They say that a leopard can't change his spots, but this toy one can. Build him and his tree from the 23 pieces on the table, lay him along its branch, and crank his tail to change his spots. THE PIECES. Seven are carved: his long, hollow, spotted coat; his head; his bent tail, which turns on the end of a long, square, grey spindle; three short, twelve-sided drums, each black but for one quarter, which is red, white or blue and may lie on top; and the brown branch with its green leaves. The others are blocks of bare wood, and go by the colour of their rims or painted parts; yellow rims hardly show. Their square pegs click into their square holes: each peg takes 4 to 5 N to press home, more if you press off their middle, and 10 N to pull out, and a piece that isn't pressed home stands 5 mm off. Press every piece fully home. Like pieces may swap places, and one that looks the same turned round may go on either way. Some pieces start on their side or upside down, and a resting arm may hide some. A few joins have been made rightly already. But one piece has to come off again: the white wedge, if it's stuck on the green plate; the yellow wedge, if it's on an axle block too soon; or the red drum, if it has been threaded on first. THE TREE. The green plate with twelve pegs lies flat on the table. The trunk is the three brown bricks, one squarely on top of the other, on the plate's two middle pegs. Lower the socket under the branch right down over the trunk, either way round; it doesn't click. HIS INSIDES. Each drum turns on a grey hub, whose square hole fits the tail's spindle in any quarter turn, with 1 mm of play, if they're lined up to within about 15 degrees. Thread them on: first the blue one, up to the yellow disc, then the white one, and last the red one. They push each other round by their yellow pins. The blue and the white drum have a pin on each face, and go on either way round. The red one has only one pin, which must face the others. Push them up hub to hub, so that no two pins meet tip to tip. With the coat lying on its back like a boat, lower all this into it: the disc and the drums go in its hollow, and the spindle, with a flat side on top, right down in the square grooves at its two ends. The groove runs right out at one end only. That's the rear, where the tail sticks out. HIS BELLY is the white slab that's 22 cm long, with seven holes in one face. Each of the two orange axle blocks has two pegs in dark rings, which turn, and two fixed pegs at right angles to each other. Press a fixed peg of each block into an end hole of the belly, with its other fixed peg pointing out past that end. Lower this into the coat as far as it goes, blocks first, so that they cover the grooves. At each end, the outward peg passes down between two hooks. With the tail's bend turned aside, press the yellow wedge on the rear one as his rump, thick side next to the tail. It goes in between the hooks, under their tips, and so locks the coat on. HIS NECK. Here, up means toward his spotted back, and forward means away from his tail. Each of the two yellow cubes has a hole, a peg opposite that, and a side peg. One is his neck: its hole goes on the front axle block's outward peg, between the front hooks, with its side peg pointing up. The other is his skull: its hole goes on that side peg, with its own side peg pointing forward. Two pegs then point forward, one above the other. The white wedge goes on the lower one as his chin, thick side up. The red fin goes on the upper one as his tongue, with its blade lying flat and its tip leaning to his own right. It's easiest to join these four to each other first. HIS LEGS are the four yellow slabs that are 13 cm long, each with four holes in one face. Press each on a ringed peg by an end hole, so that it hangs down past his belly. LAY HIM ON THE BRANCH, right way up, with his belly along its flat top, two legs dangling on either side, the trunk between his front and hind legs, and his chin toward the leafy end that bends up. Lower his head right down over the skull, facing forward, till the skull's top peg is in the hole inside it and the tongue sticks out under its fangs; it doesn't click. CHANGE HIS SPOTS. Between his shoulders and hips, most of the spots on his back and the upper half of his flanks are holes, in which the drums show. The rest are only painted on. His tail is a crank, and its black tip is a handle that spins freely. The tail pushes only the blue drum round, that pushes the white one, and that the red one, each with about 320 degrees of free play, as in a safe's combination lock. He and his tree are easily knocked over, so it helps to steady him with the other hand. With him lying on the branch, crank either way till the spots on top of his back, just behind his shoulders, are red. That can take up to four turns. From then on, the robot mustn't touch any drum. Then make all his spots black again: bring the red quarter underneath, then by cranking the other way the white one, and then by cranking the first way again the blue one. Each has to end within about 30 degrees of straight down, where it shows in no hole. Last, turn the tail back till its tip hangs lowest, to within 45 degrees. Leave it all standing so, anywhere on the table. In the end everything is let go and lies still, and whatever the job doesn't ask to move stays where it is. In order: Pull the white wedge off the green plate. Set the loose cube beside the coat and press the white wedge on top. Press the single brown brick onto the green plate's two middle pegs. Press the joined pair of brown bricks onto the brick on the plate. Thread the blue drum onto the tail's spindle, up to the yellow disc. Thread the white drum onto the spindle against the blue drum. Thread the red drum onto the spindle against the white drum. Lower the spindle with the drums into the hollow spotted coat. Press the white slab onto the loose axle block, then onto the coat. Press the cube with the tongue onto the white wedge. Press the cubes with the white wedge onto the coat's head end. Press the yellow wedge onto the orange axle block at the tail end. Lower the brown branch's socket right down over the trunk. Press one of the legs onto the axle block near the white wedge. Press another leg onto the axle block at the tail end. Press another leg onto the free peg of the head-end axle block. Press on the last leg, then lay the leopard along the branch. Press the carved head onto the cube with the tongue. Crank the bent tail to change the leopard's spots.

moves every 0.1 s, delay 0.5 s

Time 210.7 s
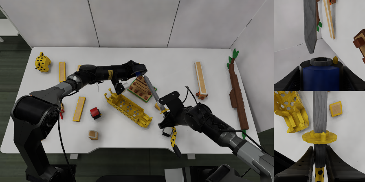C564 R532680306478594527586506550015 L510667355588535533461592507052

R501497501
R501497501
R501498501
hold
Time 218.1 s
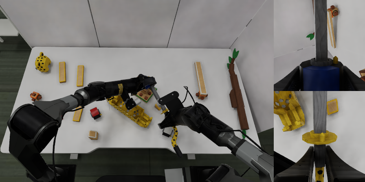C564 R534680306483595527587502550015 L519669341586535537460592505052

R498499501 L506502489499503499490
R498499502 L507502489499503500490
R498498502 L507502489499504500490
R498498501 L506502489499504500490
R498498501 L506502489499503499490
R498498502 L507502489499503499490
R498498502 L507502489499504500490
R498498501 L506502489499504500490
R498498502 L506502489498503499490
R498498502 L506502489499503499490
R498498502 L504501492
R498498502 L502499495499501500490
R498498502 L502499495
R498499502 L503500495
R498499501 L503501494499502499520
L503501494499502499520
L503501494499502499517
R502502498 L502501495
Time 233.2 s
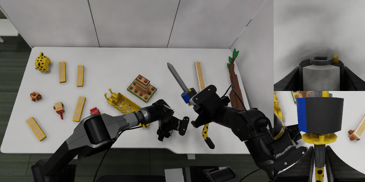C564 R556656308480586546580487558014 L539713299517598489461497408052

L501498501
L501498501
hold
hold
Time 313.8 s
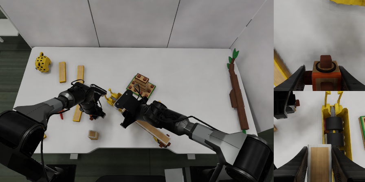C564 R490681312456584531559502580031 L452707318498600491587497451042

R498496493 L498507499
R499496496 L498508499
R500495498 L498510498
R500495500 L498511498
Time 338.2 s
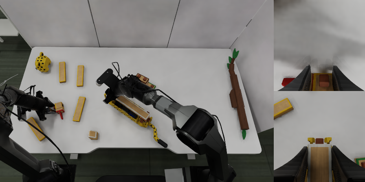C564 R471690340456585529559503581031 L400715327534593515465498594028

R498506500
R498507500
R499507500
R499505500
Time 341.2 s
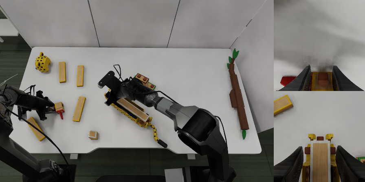C564 R472690339454584530558503581045 L401715327535592515464498593028

R481496457502482500507
R483501458502483500500
R485509460501484499500 L501501500500500499472
R487516461500485498500 L501501500500500499472
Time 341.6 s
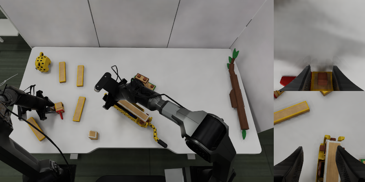C564 R469682332450582527550502587045 L401715328535592515464498593028

R488520462500485497500 L501500500500500499487
R492516472500490497500 L500501499499500500488
R495521475499491496505 L500501499499500500488
R496523476499492496505 L500501499499500500488
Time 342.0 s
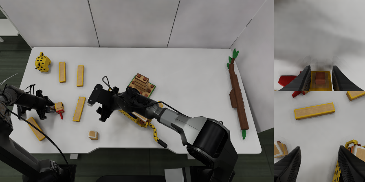C564 R463682318445582518531500595051 L400714328535592516464497593021

R497524477499491496500
R498522479499492496500
R498517482499494497500
R498514485499495498500
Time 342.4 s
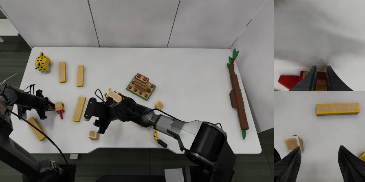C564 R459686307446583510517500599052 L401714328535592516464497593013

R499512487499496498500
R499511488499496498500
R499510489499496498500
R499509489499497499500
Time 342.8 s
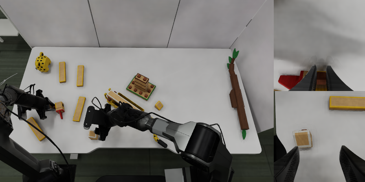C564 R459693301448586504509500600056 L401714329535592517464497593013

R500510489499497499500
R500510489499497498500
R500508491500497498500
R500505494
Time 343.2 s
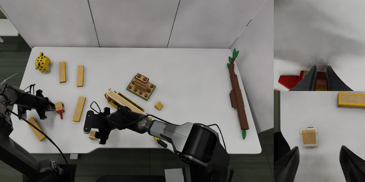C564 R459696298450586502505501600056 L401714328535592516464498593012

R500504495
R500504496
R500504496
R500503496
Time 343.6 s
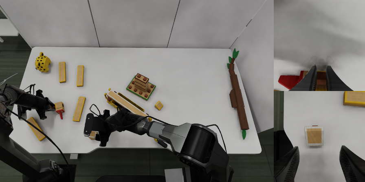C564 R459698295450587500503502600056 L401714328535592516464498593012

R500503496
R500503497
R501502498
R501502498
R500502498
R500502498
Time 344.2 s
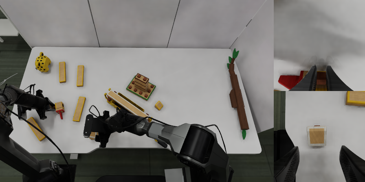C564 R459698295451587499502502600056 L401714328535592516464498593012

R501502498
R501502498
R500502498
R500502498
R500502498
R500502498
R500502498
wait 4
R495509500
R491517499
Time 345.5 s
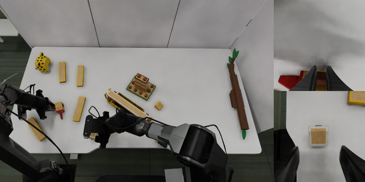C564 R458699294451587499502502600056 L401714328535592516464498593012

R490515499
R489512500
R488509502
R487508502
R490505501
R491504501
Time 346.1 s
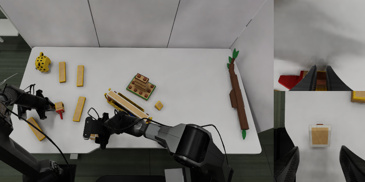C564 R458702294452588499501502600056 L401714328535592516464498593012

R491503501
R491502501
R491502501
R491502501
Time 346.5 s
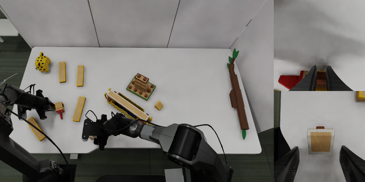C564 R456708293453588499501502600056 L401714328535592516464498593012

R492502501
R493500501
R495498501
R495496501
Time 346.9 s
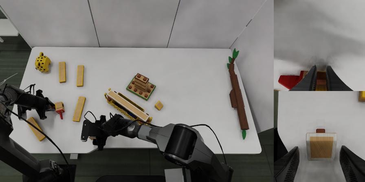C564 R454710293453588499501502600056 L401714328535592516464498593012

R495495501
R495496501
R496496501
R496496501
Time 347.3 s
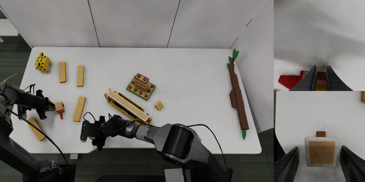C564 R453713293453588499501502600056 L401714328535592516464498593012

R496496501
R496496501
R496496501
R496496501
R497496501
R498498501
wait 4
R499499500
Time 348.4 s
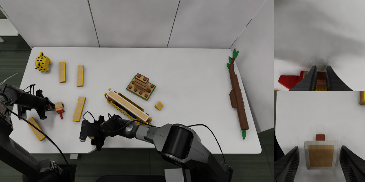C564 R452712294452588499501502600056 L401714328535592516464498593012

R499498501
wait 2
R501500499499500500460
R501501499499500500460
R501501499500499500460
R501501499500499500470
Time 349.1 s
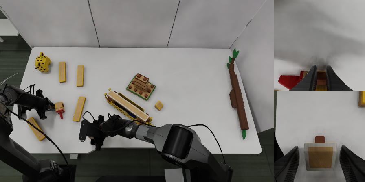C564 R451711294451587499501502600056 L401714328535592516464498593012

R501501499500500500470
R502501499500500499470
R502501499
R502501500
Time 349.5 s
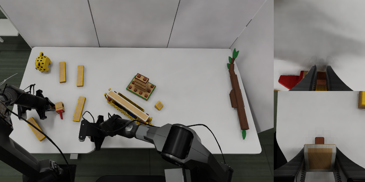C564 R451711294451587499501502600031 L401714328535592516464498593012

R502501500
R502501500
R502501499
R502501500
R502501500
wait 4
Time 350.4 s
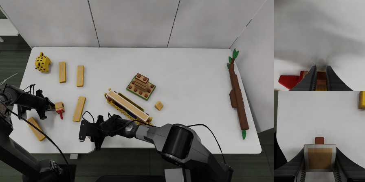C564 R451711294451587499501502600031 L401714328535592516464498593012

hold
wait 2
R501486499 L499487498
R501472499 L498474496498500501490
R505463512507498501490 L511462497499498500490
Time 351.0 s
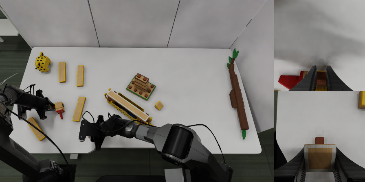C564 R451711294451587499501501600031 L401714328535592516464498593012

R508457525514497504490 L522454500501495500490
R510463531518496504490 L534459501502494498490
R513473533518496504490 L539467499502494496490
R513479532518496503490 L541474496502494495490
R513481530518495503490 L542477495503493494490
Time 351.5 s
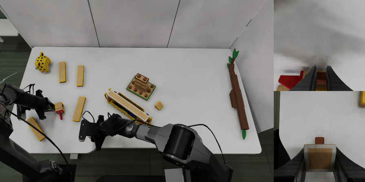C564 R452708293453588498500502600031 L401711327535593513464500593012

R512479528518495503490 L542477494503493493490
R511478527518495504490 L541478494503493493490
R511478526518494504490 L540478493503493492490
R511478525518494504490 L541479490502493492490
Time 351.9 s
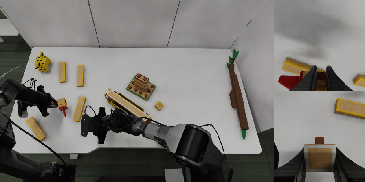C564 R456698301451586510495486599031 L411699327535592516460500592012

R511478523518493503490 L540479489502493491490
R511477521518493503490 L540480486502493491490
R511476520518493503490 L539480484502493490490
R511477519517493503490 L539481483501493490490
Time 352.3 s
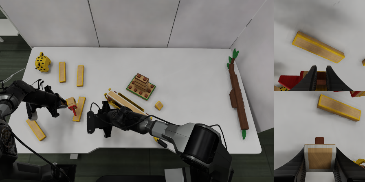C564 R460694309449583522490469594031 L424693324540589520455501589012

R510477517517492503490 L537481482501493490490
R510476515517492503490 L536481480500493490490
R510476513517492503490 L535482479500493489490
R511476511517491503490 L533483477500493489490
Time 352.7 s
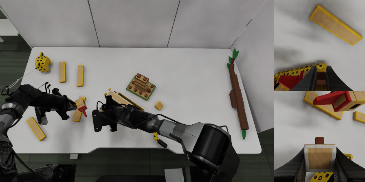C564 R464689315446578531484455588031 L435688320545586522451504587012

R511475510518490502490 L532483475499493488490
R510477508517491502490 L528485477499494489490
R511475506518490502490 L525486478499494489490
R512473504520488502490 L523487479499495490490
